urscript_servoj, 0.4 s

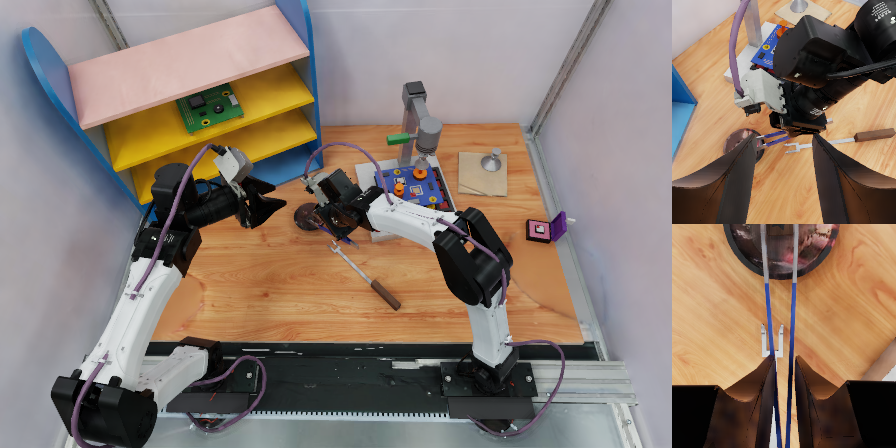R joints 44 115 86 -26 1 1, 346 35 74, 41 39 -82, 69 -72 0, 16. L joints -9 56 55 -13 46 9, 284 144 318, 57 -80 -18, -82 -58 1, 42. Camera -180 -12 966, 52 4 -85, 2 -100 -4
servoj([0.7750, 2.0116, 1.5013, -0.4510, 0.0173, 0.0125]) # right
rq_move(210) # right
servoj([-0.1522, 0.9741, 0.9601, -0.2193, 0.7960, 0.1645]) # left
rq_move(137) # left

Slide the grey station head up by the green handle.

servoj([0.7559, 1.8591, 1.4940, -0.5559, 0.0784, 0.0588]) # right
rq_move(216) # right
rq_move(136) # left
